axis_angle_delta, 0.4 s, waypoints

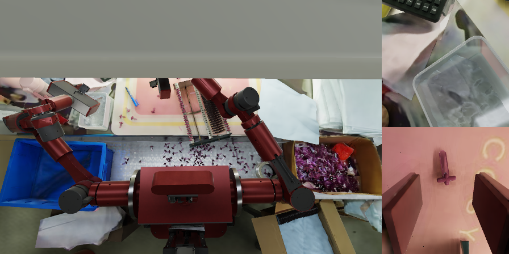R 499 115 190, -3 17 -99, 98 20 0, 36. L 448 413 279, 58 -2 -81, -50 -80 -34, 92. Base. Camera 65 -20 1036, 28 -1 -96, -2 -100 0

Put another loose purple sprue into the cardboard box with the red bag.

right position: 0.0 0.4 -1.6; rotation: -0.75 0.61 0.26 0.1
left position: 0.0 0.0 0.0; gripper: 9.2
base: 0.0 0.0 0.0
